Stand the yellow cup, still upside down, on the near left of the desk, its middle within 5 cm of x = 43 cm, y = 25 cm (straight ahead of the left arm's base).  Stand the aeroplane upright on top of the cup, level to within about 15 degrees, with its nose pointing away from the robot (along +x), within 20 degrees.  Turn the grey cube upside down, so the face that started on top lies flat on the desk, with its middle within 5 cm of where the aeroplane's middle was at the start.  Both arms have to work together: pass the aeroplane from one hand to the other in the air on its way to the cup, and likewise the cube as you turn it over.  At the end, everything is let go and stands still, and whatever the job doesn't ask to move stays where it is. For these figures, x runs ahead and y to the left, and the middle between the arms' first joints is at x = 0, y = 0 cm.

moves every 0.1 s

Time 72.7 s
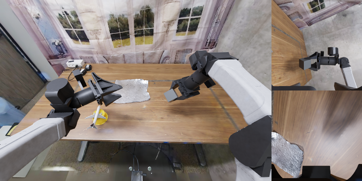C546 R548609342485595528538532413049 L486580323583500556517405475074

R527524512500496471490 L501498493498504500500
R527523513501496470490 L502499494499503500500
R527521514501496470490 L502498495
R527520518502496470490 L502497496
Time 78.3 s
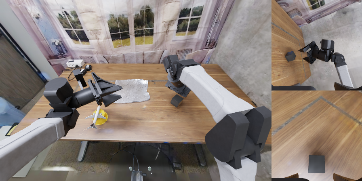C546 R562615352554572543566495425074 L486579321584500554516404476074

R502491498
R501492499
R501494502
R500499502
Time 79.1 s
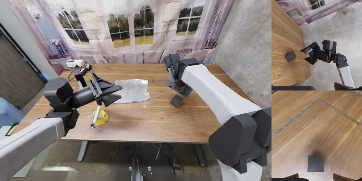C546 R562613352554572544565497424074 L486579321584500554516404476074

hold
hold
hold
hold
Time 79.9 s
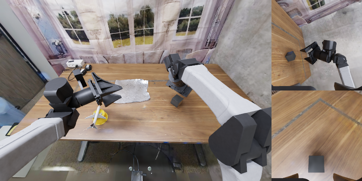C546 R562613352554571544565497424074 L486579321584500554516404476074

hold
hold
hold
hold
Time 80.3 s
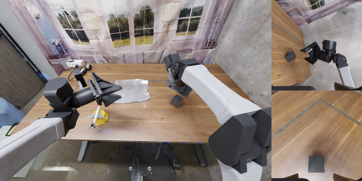C546 R562613352554571544565497424074 L486579321584500554516404476074

hold
hold
hold
hold
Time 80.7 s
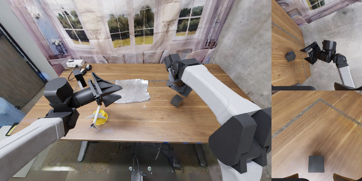C546 R562613352554571544565497424074 L486579321584500554516404476074

done
